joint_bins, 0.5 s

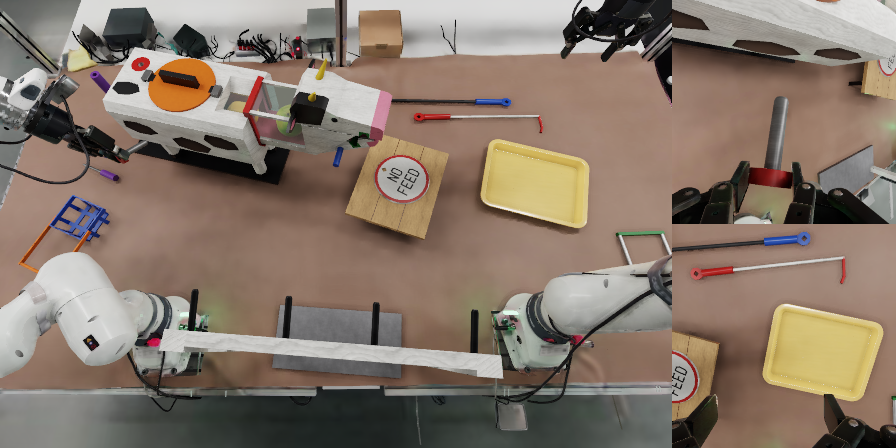R joints -2 -2 -2 -95 3 89 1, 533 -544 446, -8 5 -100, -7 -100 -4, 84. L joints -50 -58 57 -139 13 103 0, 355 545 347, -7 -57 -82, -16 -81 57, 35. Camera -85 10 1040, 35 2 -94, 0 -100 -2

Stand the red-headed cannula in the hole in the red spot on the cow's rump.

128 128 128 128 128 128 128 255 134 154 120 151 107 128 70 0
